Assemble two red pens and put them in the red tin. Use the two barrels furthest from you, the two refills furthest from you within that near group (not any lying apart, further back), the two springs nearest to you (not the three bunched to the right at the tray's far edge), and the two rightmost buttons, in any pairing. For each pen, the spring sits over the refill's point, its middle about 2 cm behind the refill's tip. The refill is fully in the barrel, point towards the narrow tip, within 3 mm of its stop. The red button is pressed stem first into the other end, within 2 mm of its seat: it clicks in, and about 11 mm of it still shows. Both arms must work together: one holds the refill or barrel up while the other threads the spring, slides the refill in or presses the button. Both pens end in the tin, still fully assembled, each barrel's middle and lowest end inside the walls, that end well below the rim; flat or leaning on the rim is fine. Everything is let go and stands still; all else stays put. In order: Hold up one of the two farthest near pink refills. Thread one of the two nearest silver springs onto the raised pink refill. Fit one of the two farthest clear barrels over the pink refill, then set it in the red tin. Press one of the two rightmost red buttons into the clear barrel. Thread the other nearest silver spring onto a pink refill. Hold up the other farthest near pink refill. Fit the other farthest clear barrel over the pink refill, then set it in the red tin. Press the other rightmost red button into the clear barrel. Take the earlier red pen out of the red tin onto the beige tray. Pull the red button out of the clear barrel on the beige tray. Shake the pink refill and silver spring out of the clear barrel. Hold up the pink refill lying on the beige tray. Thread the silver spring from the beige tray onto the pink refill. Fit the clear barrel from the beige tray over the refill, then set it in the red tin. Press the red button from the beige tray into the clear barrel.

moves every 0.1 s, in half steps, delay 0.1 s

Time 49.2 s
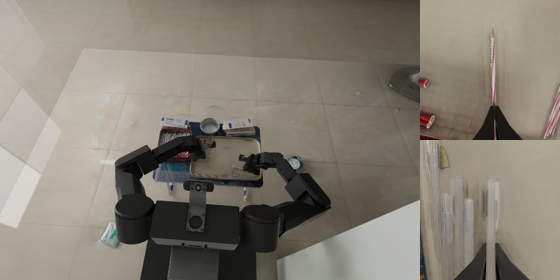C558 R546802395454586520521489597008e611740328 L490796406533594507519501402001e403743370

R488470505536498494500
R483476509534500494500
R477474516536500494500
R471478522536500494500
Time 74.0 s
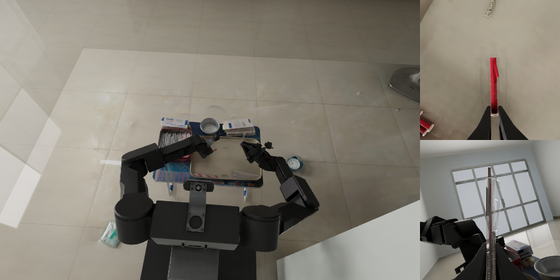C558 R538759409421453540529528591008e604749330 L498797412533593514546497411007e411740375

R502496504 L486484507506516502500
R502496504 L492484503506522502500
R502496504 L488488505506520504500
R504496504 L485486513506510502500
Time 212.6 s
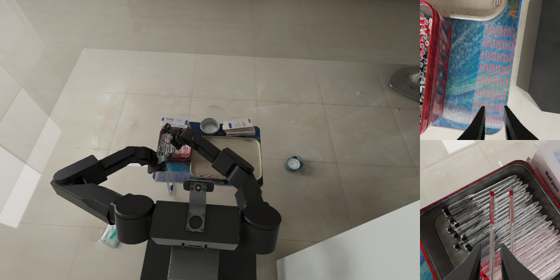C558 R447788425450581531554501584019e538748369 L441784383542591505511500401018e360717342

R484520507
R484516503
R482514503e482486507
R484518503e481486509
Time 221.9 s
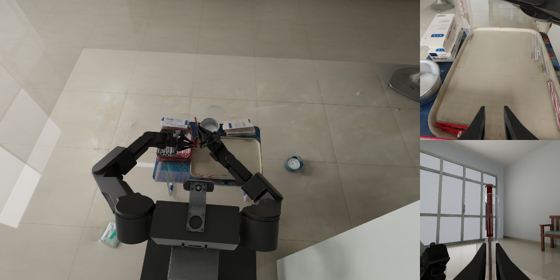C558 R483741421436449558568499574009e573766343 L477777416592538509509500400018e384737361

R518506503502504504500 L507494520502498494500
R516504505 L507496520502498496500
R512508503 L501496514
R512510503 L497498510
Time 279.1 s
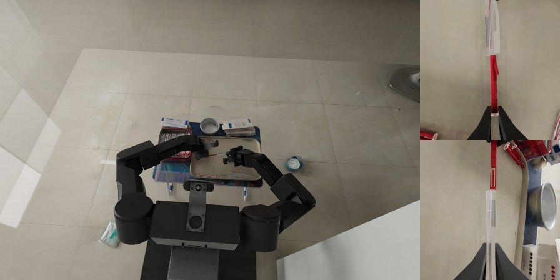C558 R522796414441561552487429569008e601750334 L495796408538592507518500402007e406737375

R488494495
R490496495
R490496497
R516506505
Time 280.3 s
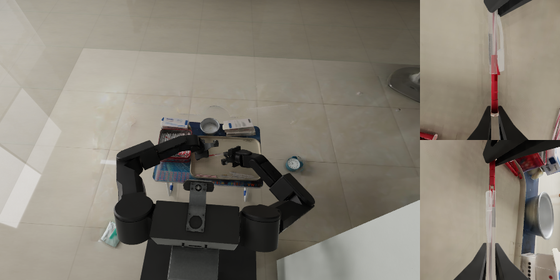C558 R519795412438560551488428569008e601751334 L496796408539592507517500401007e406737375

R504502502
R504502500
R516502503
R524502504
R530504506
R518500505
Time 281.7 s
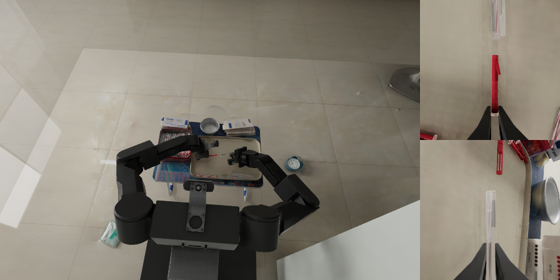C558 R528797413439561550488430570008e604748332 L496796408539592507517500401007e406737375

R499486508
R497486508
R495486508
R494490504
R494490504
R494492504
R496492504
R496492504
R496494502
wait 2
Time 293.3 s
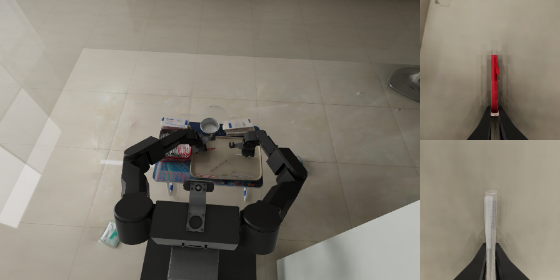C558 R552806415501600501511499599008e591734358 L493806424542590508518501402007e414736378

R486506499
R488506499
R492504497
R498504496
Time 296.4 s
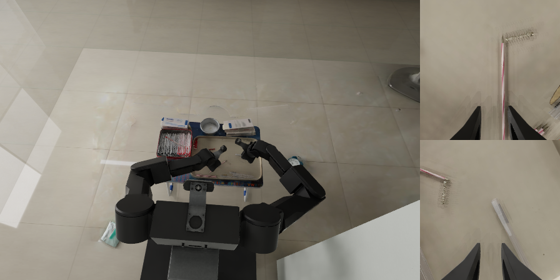C558 R546798408469592524555497584021e607738337 L506803397526594521562501421026e418753369

R505500486502508506500 L506502498
R503498488 L506498500
R503498486505510508500 L506496498
R503498482507518514500 L506494498
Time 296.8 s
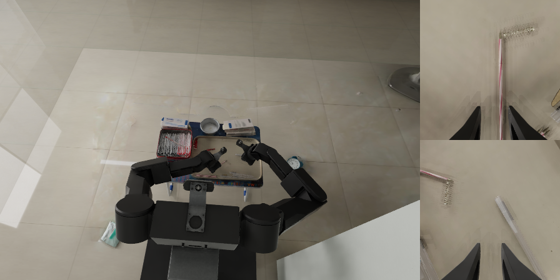C558 R545797408466589529561498579021e609739333 L506804397526594522562501421027e419753369

R504506472505516514500 L506494498
R503504480503508508500 L506494498
R501498488 L506494498e503490508
R504494496 L504494500e503490508
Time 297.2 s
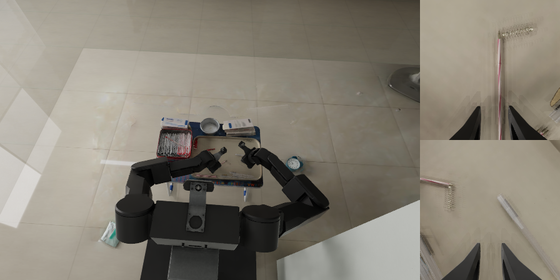C558 R545799405463586533566500575021e610741329 L507805396527594520562499422027e419753369

R506496496 L502492504
R506496494 L501490508
R506496494 L500492506
R506498496 L500496502
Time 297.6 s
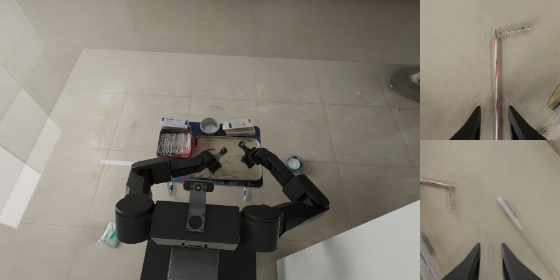C558 R545798405462586534566499575021e610741329 L507804397527594521562500421027e419753370

R504502496
R502502496
hold
hold
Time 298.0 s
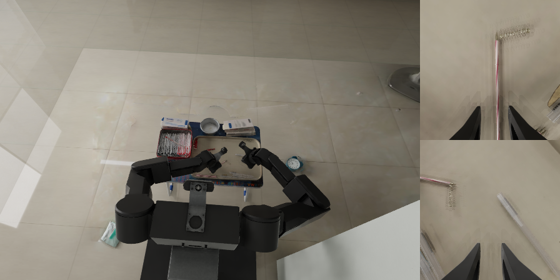C558 R545798404463586534566500575021e611741328 L507804397527594521561500421027e419752370

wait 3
L500508496
L502512494
L499516492
L499516492
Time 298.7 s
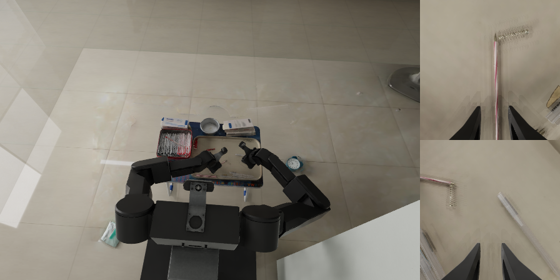C558 R545798404463586534566500575021e611741328 L508804397528594522561500421027e419752370

L499516492
L499518492
L499522492
L499522492
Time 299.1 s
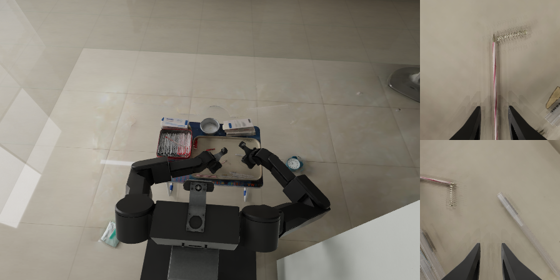C558 R545798404463586534566500575021e611741328 L508805397528593522561500421027e419752370

L497520492
L499516492
L500516494498498502495
L500516494498498502495
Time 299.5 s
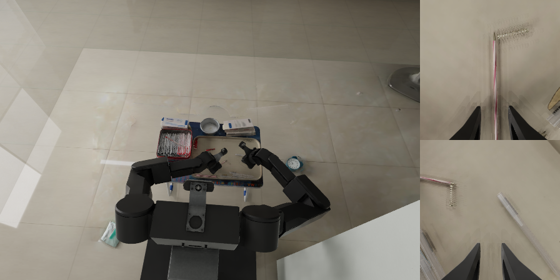C558 R545798404463586534566500575021e611741328 L508805397528593522561500421025e419753370

L499514492498500502490
L502510494500500502490
L502508496500500502491
L502506494498500500494
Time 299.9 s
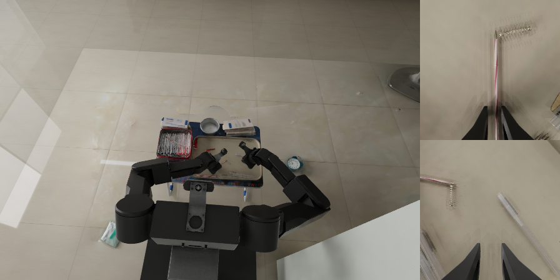C558 R545798404463586534566500575021e611741328 L507806397527594523562501422010e419753369

L501506492498500500495
L503506492498502500495
L503506492
L503506492
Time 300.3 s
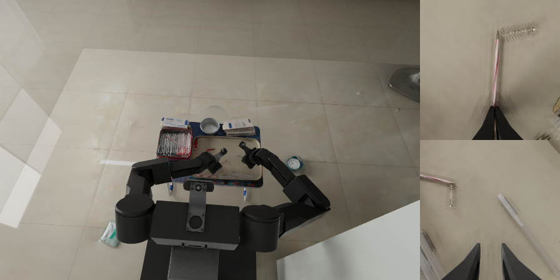C558 R545798404463586534566500575021e611741328 L507806397527594523562501422001e420753369

L501506492
L501506492498500500505
L501506492
L501506492
L501506492
L501506492
L501506492
L501506492
L501506492
L501506492
L501506492
L501506492
L503506492
L503506492
L501506492
L501490492
L502472494
L490454501500514500500
L479438517502526498500
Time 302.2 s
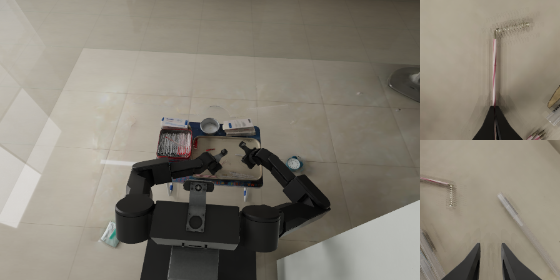C558 R545798404463586534566500575021e611741328 L509805393527595517558498418001e418752370

L451436545508526497500
L430446563510524499500
R470504500 L422462559506524500500
R444508498498498500500 L424468563508524499500
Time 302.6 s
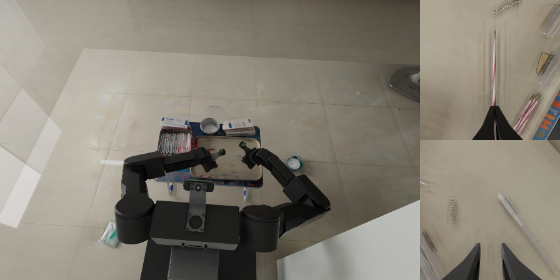C558 R546798404464587535568499573021e610741328 L501799395533594509534497406001e410744372

R437508494500494502500 L438474560508508501500
R430506497500492504500 L442480556506504504500
R441510494 L455480541504514500500
R442512496 L447478550506510502500
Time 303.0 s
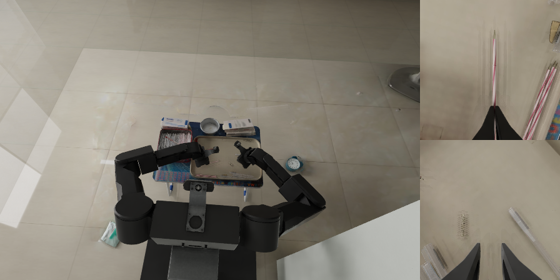C558 R538798405463587534568500574021e607744331 L494798399534594505520497402001e404739373

R445508494 L447480550506502504500
R455512493 L464482538506498502500
R464516494 L482482527506496500500
R466518494 L484480525506496502500
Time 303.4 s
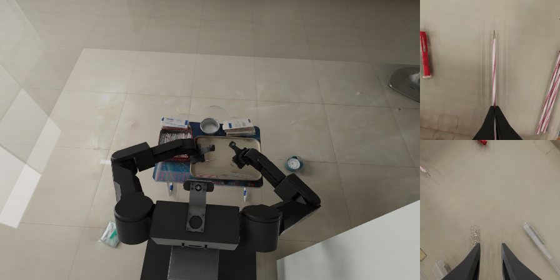C558 R532799404463586534567500574021e604747333 L489798402534594504517498401001e402736374

R470518494 L483480523506496502500
R474520496 L486480525506496500500
R474520496 L485478523506496500500
R474518496 L487482521
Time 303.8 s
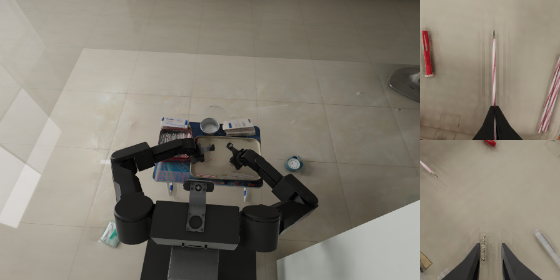C558 R529801404462586534566500575021e602749333 L488797404533594505518499402001e401735374

R480516497 L495490510
R486514499 L500494504
R488512501 L500494502
R488512499 L500496502
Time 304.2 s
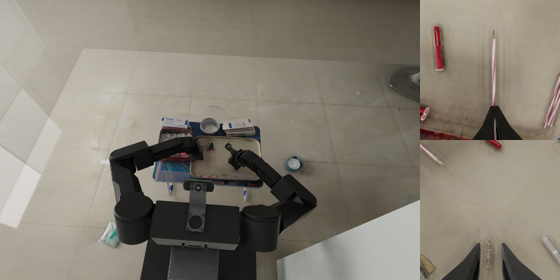C558 R528801403462586534566500575021e601749334 L487797405533594507519500402001e400734374

R488512499 L500496502
R488512499 L500496502
R492510499
R498504500
hold
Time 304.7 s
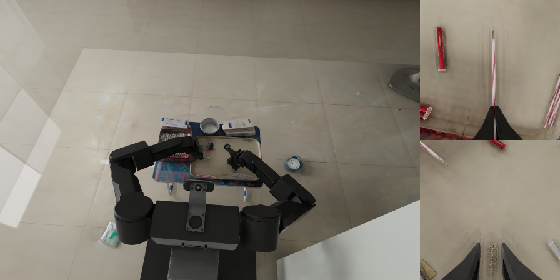C558 R526803403462586533566500575021e601750334 L487796405533594507519501402001e400734374

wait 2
R504502496500502498500
R509504491500504498500
R511502487500504500500
R515498487502504500500
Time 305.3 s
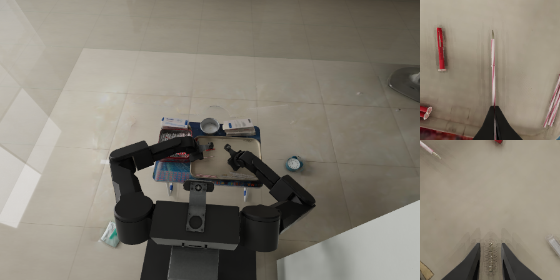C558 R527805402463587533568501573021e601751333 L487796405533594507519501402001e400734374

R515492489504504500500
R521492489502506498500
R520492493
R514488497
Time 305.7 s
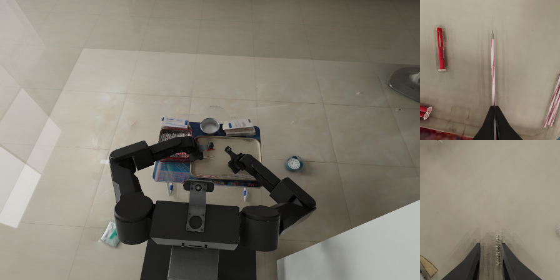C558 R528806400464587534570501572021e601752331 L487796405533594507519501402001e400734374

R514486501
R514488501
R514490501
R514490501
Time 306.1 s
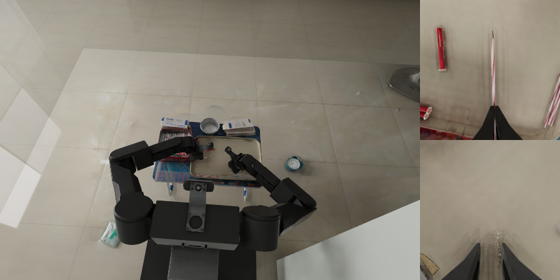C558 R528805400464587534570500572021e602751331 L487796405533594507519501402001e400734374

R510492501
R504496500
hold
hold
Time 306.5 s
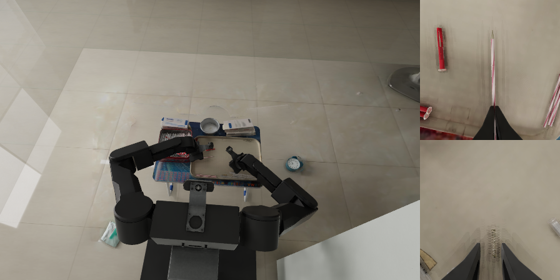C558 R529804400465587535570500572021e603751330 L487796405533594507519501402001e400734374

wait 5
R502504502
R506510500
R508516499
R508518497
R508520499
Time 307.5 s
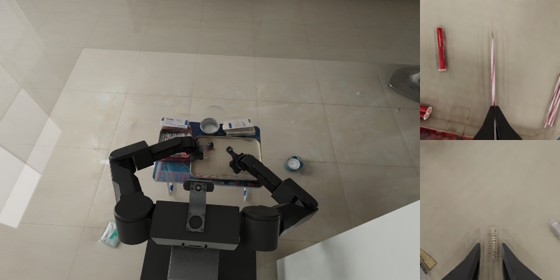C558 R529805400464586536570499572021e603751330 L487796405533594507519501402001e400734374

R508520501
R506520500
R504516500
R502512500
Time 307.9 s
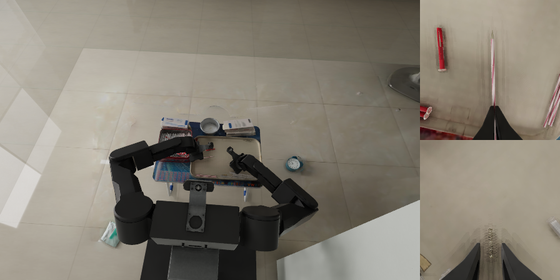C558 R530806400464586536570499571021e603751330 L487796405533594507519501402001e400734374

R502510500498500500495
R500510500498500500495
R502512500498502500490
R500508500498502500492
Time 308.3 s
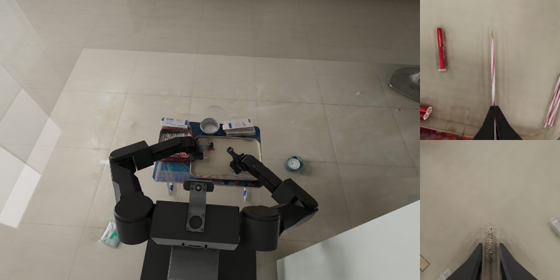C558 R530806401464586536570499571013e603751330 L487796405533594507519501402001e400734374

R498504498500500500494
R498504500500500500495
R500504500500500500495
R502504500500500500495
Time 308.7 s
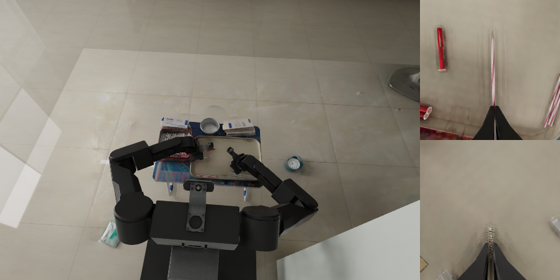C558 R530806400464586536570499571005e603751330 L487796405533594507519501402001e400734374

R502504500
R502504500
R502504500500500500505
hold
R502504498
R502504500
R502504498
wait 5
R502504500
hold
R502504500
R502484500
R500466500
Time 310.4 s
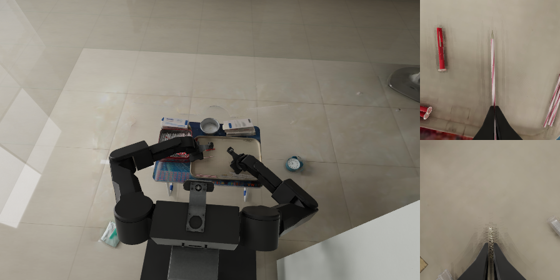C558 R530806401464586536570499571005e603751330 L487796405533594507519501402001e400734374

R492456505510488497500
R485448509524472496500
R491446515530468494500
R493446516530470492500
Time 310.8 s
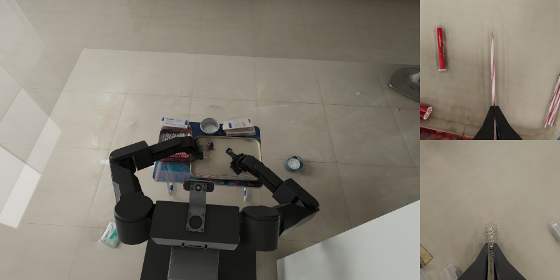C558 R530803400463584539560490579005e604749330 L487796405533594507519501402001e400734374

R489450517530470494500
R483454513528468494500
R485458517528468492500
R483458519528468494500
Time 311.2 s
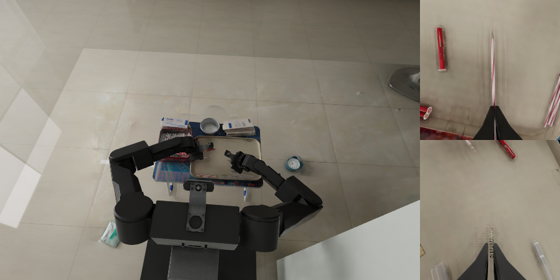C558 R528799403458579545541472587005e606746332 L487796405533594507519501402001e400734374

R483464521528470494500
R485468523528472492500
R484474525526472492500
R482476531526472494500
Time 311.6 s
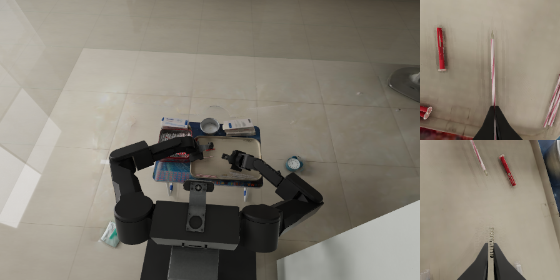C558 R524796405452572549521455587005e605743335 L487796405533594507519501402001e400734374

R480478533526472494500
R474480530526470492500
R464478528526470494500
R462478527526470496500e484496527
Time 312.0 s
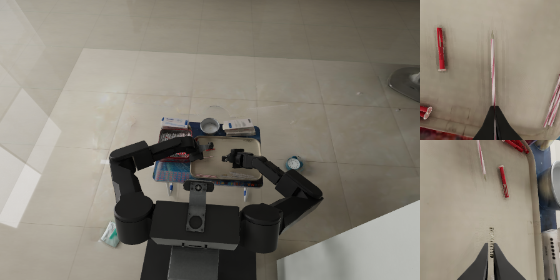C558 R522796410446567551500439580005e604741338 L487796405533594507519501402001e400734374

R463480520524472496500
R465484516520476497500
R473482512514484497500
R474480508506494502500
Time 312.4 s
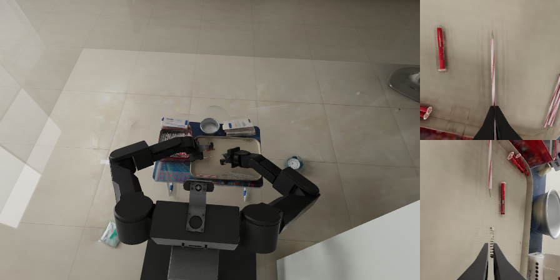C558 R518797412440563550486431571005e602741341 L487796405533594507519501402001e400734374

R474480504504496502500
R470482500504496502500
R468484496504496502500
R467484492504494504500
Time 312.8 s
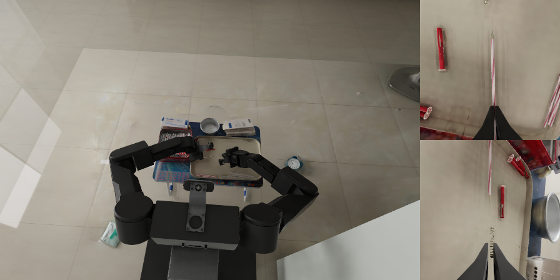C558 R517797412441563551486430571005e601742342 L487796405533594507519501402001e400734374

R469484492504494504500
R472484494502494504500
R473484492502494504500
R476484494
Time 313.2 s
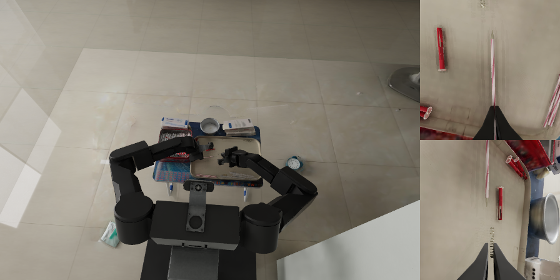C558 R516797413441562551487430570005e601742342 L487796405533594507519501402001e400734374

R478484493502494502500
R478484493502494502500
R478482493502496504500
R482482497
R488488499
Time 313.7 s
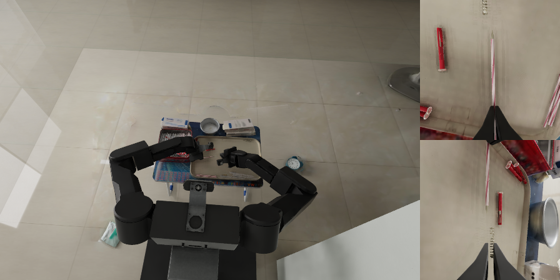C558 R513796412440562551486429569005e600742343 L487796405533594507519501402001e400734374

R496492500
R498496500
hold
hold
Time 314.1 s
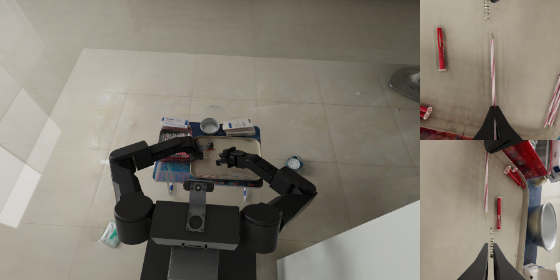C558 R513796411439561550486429569005e600742343 L487796405533594507519501402001e400734374

hold
R498502498
R496504494
R491504493
R492500495
R492502495
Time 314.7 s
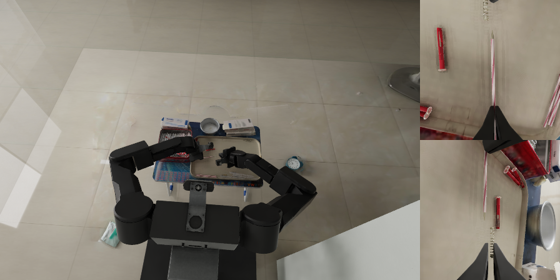C558 R512795411439561551486429569005e600742343 L487796405533594507519501402001e400734374

R494504494
R496506494
R496506494
R498506494
R498506494
R498506494
R498506494
R498506494
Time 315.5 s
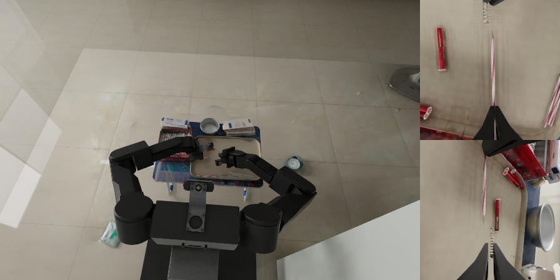C558 R512795411439561551486429569005e600743343 L487796405533594507519501402001e400734374

R498504496
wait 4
R500502498
R500504498
R500504496
R500504496
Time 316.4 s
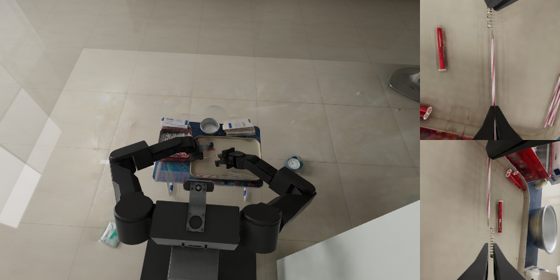C558 R511796410439561551486429569005e600743343 L487796405533594507519501402001e400734374

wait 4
R500502502
R498502500
R494502500
R492502499
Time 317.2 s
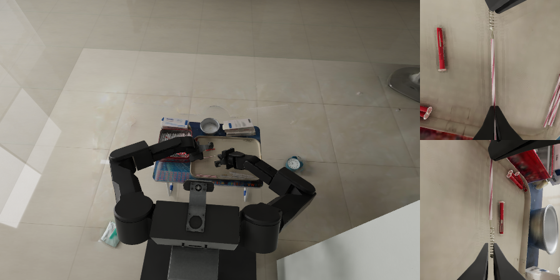C558 R511797410439561551486429569005e599744343 L487796405533594507519501402001e400734374

R488502499
R486502497
R490500497
R494500498
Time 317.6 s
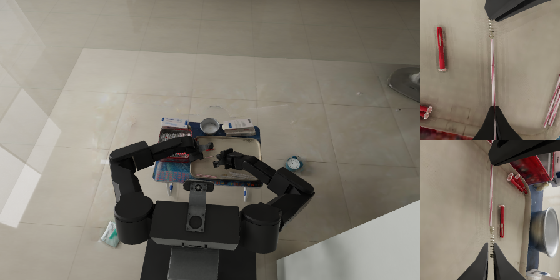C558 R509797410439561551486429569005e598744343 L487796405533594507519501402001e400734374

hold
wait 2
R488500497
R480500495
R474498494
